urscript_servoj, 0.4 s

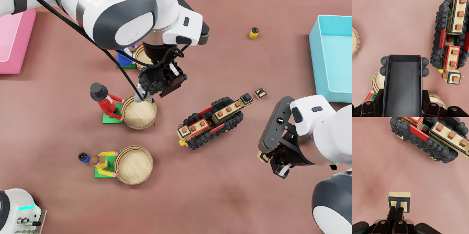R joints 18 -58 46 -165 48 121 -36, 156 -226 235, 10 17 -98, 89 -45 1, 6. L joints -91 10 39 -109 -8 115 6, 348 56 290, -3 -1 -100, -81 -58 3, 50. Camera -4 -1 896, 36 3 -93, 3 -100 -2
servoj([0.3199, -1.0177, 0.8088, -2.8818, 0.8424, 2.1033, -0.6235]) # right
rq_move(237) # right
servoj([-1.5873, 0.1680, 0.6767, -1.9071, -0.1479, 2.0122, 0.1069]) # left
rq_move(110) # left

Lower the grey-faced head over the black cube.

rq_move(254) # right
servoj([-1.6472, 0.1886, 0.6319, -1.8421, -0.1188, 1.9832, -0.0062]) # left
rq_move(229) # left
